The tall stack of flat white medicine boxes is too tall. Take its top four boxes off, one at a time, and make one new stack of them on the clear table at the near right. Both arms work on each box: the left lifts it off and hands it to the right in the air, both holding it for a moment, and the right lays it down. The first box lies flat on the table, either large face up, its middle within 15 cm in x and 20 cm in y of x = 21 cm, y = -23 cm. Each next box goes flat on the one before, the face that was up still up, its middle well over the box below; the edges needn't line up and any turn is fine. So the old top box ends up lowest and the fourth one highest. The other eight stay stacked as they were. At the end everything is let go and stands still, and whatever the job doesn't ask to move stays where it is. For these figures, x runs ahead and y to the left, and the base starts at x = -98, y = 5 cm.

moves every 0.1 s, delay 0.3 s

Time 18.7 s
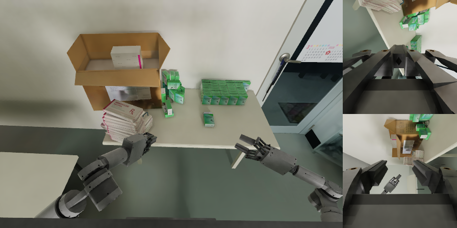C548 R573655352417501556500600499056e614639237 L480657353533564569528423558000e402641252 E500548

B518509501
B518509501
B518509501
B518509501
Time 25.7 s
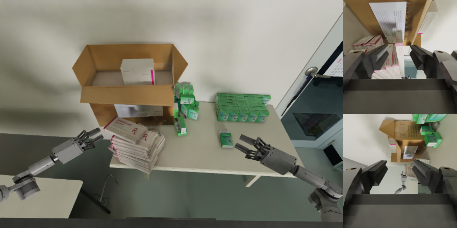C548 R574655347418501558500600499056e612639231 L408676373574501567501400501049e336624257 E500548

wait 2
L513501512500501499492
L526502523500502499492
L523499521501502500485
L515499515501501500491
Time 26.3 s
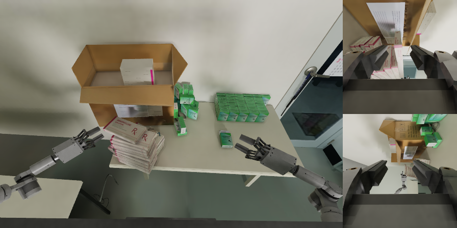C548 R573655347418501557500600499056e612639231 L411676376575501567501400500044e339626261 E500548

L508499507500500500470
L502498501500500500475
L500495499500500500487
L500493500500500500491
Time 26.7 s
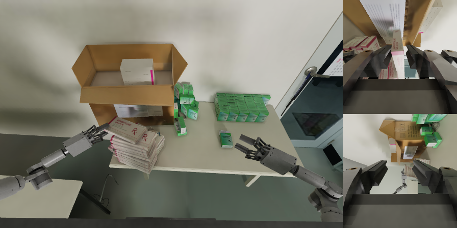C548 R573655347418501558500600499056e612639231 L418676381576500565500400500018e342627266 E500548

L501479500500500500491
L503465499499500499491
L518470498
L532480497500501500490
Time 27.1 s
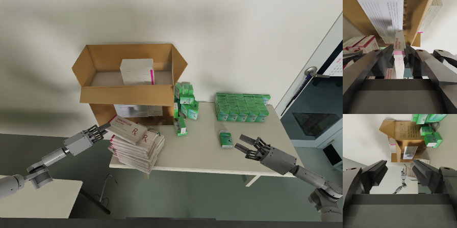C548 R573655347418501558500600499056e612639231 L418671381576500565501400499016e341626264 E500548

L548489496500502500490
L558494496500503500490
L562495496
L562494497500502500490
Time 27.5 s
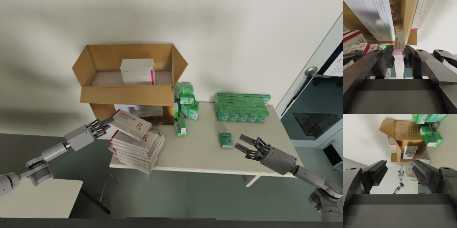C548 R573655347418501558500600499056e612639231 L434661380577501564501400500016e341627261 E500548

L562494496500503499490
L562494496
L563494497499502500490
L563494496499503500490e535511512
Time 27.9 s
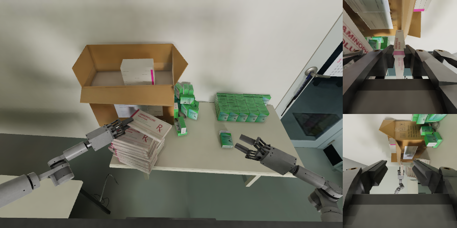C548 R573655347418501558500600499056e612639231 L457660378579501562501400500015e352632263 E500548

L562493496500503499490
L563493496
L563493496500502499490
L563493496500503499490e544504513
